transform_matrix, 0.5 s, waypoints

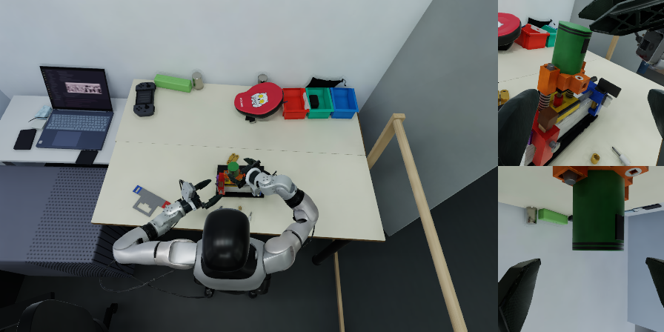R 328 -2 220, 61 62 -50, -72 70 -2, 81. L 258 81 177, 61 -79 1, -76 -58 28, 81. Camera -155 -40 1126, 48 0 -88, 3 -100 2
right matrix: -0.336 -0.716 0.612 0.328 -0.364 0.698 0.617 -0.002 -0.869 -0.015 -0.495 0.220; gripper: 0.081
left matrix: 0.216 -0.764 0.608 0.258 0.177 -0.582 -0.794 0.081 0.960 0.279 0.010 0.177; gripper: 0.081

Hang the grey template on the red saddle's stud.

right matrix: -0.345 -0.724 0.598 0.319 -0.370 0.690 0.622 0.001 -0.863 -0.006 -0.506 0.243
left matrix: 0.210 -0.863 0.459 0.263 -0.211 -0.498 -0.841 0.135 0.955 0.080 -0.287 0.155; gripper: 0.082
